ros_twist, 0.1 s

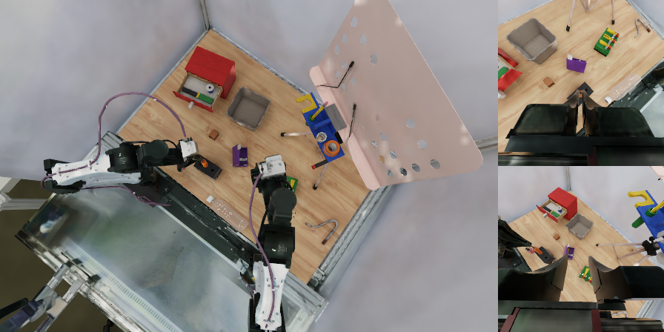R 297 -83 381, 64 68 -37, 74 -67 6, 43. L 199 129 229, 65 -57 -51, -62 -78 8, 4. Camera 170 -107 1087, 13 8 -99, 60 -80 1

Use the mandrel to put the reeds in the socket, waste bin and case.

right_twist: {linear: {x: -0.084, y: 0.055, z: -0.100}, angular: {x: -0.07, y: 0.00, z: 0.30}}
right_gripper: {position: 0.042}
left_twist: {linear: {x: 0.040, y: -0.051, z: 0.035}, angular: {x: -0.28, y: 0.12, z: 0.07}}
left_gripper: {position: 0.000}
